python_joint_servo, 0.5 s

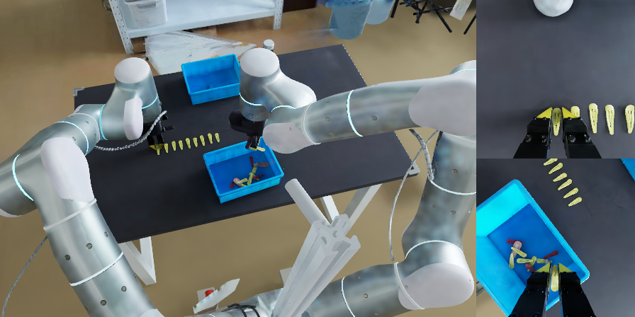R joints 52 -47 -24 116 -26 40 -3, 537 -75 98, 0 0 -100, 85 -53 0, 10. L joints -15 -54 29 80 27 38 -12, 679 248 13, 0 0 -100, -4 -100 0, 12. Camera -108 146 1091, 52 -13 -85, -25 -97 0
right.servo_j([0.903, -0.818, -0.411, 2.016, -0.458, 0.696, -0.057])
right.gripper.move(0.010)
left.servo_j([-0.267, -0.937, 0.508, 1.395, 0.464, 0.655, -0.209])
left.gripper.move(0.012)

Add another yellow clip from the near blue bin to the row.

right.servo_j([0.897, -0.822, -0.402, 2.003, -0.458, 0.689, -0.107])
right.gripper.move(0.003)
left.gripper.move(0.007)
